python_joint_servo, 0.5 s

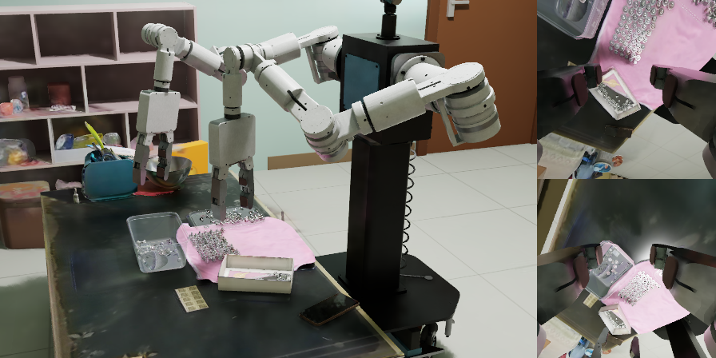R joints -18 85 68 -52 26 109 65, 692 -240 195, 18 5 -98, -77 -62 -17, 101. L joints -153 -113 150 -66 -48 112 -14, 498 28 161, 2 0 -100, -88 -48 -2, 102. Camera 986 1676 887, -32 -88 -34, -94 34 0
right.servo_j([-0.307, 1.477, 1.190, -0.911, 0.458, 1.907, 1.139])
right.gripper.move(0.101)
left.servo_j([-2.675, -1.968, 2.624, -1.157, -0.829, 1.954, -0.243])
left.gripper.move(0.102)

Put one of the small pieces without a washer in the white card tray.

right.servo_j([-0.316, 1.475, 1.190, -0.929, 0.463, 1.909, 1.148])
left.servo_j([-2.660, -1.933, 2.727, -1.190, -0.806, 1.885, 0.092])
left.gripper.move(0.038)
